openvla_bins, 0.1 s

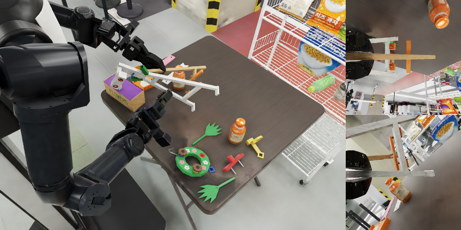R -22 -96 1103, 37 -60 71, -71 31 64, 14. L -42 -179 1072, 79 55 27, 52 -38 -76, 14. Camera 820, 0 -63 -78

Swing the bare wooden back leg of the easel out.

129 129 128 128 128 128 0 127 126 128 131 126 123 0
